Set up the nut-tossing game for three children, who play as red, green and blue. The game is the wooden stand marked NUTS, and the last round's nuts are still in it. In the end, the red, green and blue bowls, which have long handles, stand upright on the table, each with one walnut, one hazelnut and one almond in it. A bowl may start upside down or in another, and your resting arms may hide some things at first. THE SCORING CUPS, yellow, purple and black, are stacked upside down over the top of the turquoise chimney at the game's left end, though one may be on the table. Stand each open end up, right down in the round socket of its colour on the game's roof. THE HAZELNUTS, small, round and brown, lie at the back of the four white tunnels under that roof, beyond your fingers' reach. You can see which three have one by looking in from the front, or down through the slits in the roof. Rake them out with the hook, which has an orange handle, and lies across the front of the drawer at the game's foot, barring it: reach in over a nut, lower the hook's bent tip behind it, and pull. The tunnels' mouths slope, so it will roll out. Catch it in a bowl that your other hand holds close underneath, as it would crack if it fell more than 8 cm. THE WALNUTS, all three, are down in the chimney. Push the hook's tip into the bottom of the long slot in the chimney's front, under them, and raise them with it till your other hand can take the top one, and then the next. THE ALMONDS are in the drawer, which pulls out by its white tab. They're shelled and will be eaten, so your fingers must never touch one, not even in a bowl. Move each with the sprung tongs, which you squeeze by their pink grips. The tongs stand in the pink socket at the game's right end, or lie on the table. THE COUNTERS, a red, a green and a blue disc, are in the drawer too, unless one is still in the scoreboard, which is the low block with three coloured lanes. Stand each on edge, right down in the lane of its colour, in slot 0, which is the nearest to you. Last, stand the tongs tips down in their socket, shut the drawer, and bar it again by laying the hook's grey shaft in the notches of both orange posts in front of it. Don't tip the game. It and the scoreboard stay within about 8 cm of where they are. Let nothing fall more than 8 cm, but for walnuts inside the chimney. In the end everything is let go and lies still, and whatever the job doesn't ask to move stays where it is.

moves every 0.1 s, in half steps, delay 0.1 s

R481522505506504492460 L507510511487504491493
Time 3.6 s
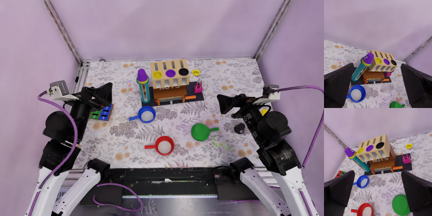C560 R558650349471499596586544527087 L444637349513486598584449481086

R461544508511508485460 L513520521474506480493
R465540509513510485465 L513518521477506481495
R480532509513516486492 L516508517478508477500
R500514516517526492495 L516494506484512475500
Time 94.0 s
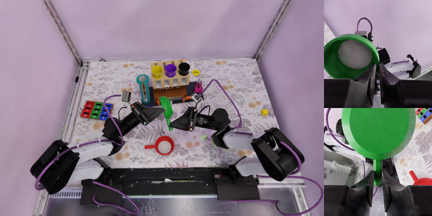C560 R506687337402490517501584554016 L500673348578467553499415447006

R499504494 L498496500
R499502496 L498496500
R499502496 L498496500
R499502496 L498496500
R499502496 L498496500
R499502496 L498496500
R499502496 L498496500
R499502496 L498496500
R499502496500498500519 L498496500
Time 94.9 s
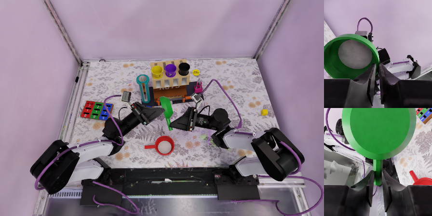C560 R506687337402490517501584554016 L500673348578467553499415448006

R499502496500498500519 L498496500
R499502496498498500518 L498494499
R507502519490508500500 L503494489509506502500
R508500531488516501500 L506498482509508504500
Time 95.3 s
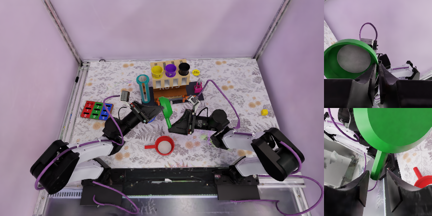C560 R505688331401490507497581558034 L499673350574467558499413451004

R507500529488516501500 L508502482510510506500
R505500528488514501500 L506504484508508506497
R503500522490512500500 L507506486508508506497
R502500518492510502500 L505506486505508505497
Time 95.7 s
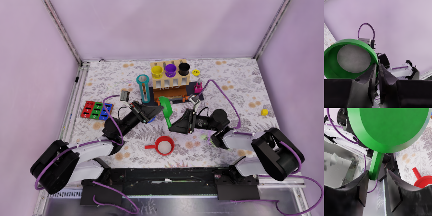C560 R505687333401490511498583556034 L499672349575466556499414449004

R525510494496504501500 L504504491503506503497
R549516472498498500500 L502504493
R549520463
R557524447500490498500
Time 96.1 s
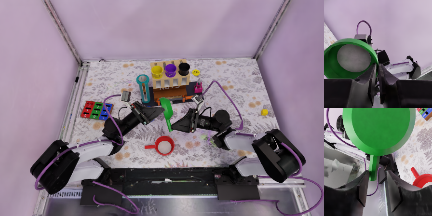C560 R511689334402491518502585553035 L500673348578466552499416446004

R553522440500484498500 L497502505
R551518438500482498500 L497502505
R551506448504484499500 L497504505
R544498454506486501500 L497504505
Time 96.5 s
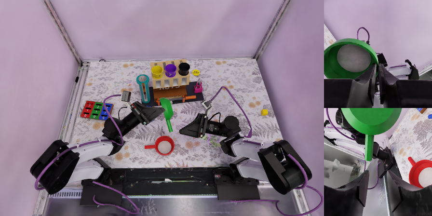C560 R518691330402491518502586551035 L500672347578465552498415447004

R542498461504488499500 L497504505
R534504463501488498500 L497504505
R526508465499486496500 L499504504
R521512468497488497500 L499504504
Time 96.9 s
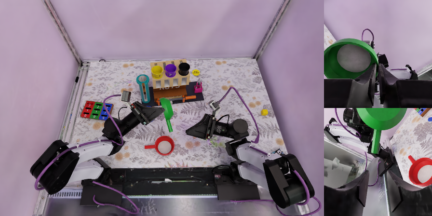C560 R524689329402489519501584555035 L500672347578465552498415447004

R519514469497488495500 L499506502
R518512471497488497500 L499506502
R518510471499488496500 L499504502
R516514471497488497500 L499506502
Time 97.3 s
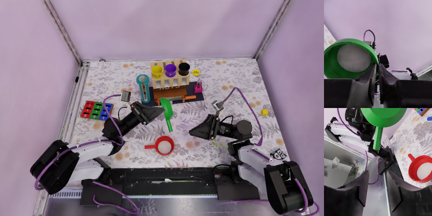C560 R528688328402489519501584554035 L500672348578465553498415447004

R509512471499488496500 L500506502
R505510472501488498500 L500506500
R502510473503488497500 L500506500
R501512477501490498500 L502506500
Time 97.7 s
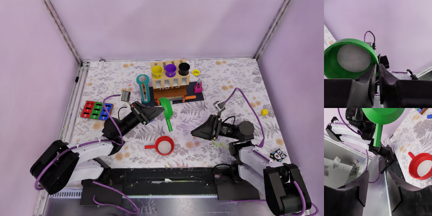C560 R529688328402489519501584554035 L500672348577465553498415447004

R499512478501490498500 L500506500
R499512480501490498500 L500506500
R500510482501492498500 L502506500
R499506488501494498500 L502506500
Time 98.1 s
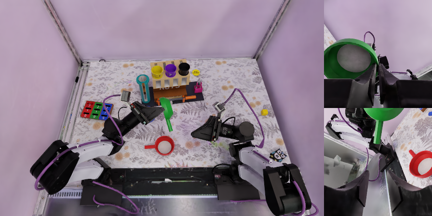C560 R529689326402490516500584554035 L500672348577465553498415447004

R500502492 L500506500
L500504500
L500504500
L500504500
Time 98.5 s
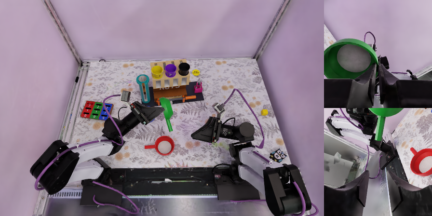C560 R529689324401490514500584555035 L500672348577466553498415447004

R499504504
R499502504
hold
hold
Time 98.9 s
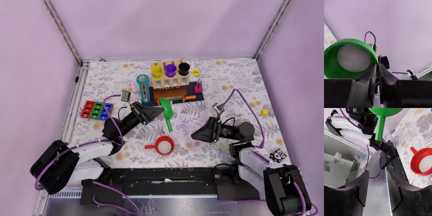C560 R529690325401491514500584554035 L499673348577466553499415448004

hold
hold
hold
R515510519514498490500 L513516501502504516497
R531524534526494479500 L526530504502508533497
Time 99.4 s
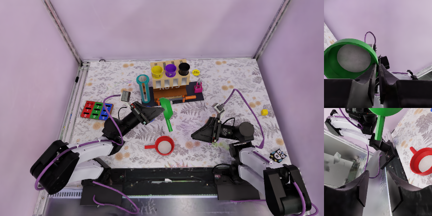C560 R529690325401491514500584555035 L499673348578467554499415448004

R543526557535496473500 L536542506504512542497
R547522567540496472500 L543534506508516548497
R534522547530494478500 L536518504509514537497
R535532541525494477500 L536522504509514537497
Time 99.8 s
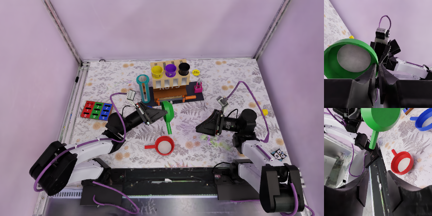C560 R536693337402502519514571569035 L503680349585484550515416449004

R537540540523496476500 L535528502507514537497
R540532544523498476500 L535522502509514535497
R544530547527498475500 L542524502509514537497
R546532544529496474500 L544532502508516539497
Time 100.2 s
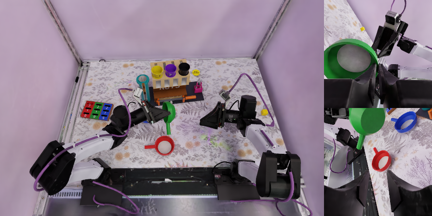C560 R541698345403512520523563574035 L505685351588497548526419447004

R540526538527494477500 L541530500507516537497
R541522541530494478500 L542530502507516537497
R541514548532496480500 L541530500509516537497
R538508555531496482500 L541526500508516533497
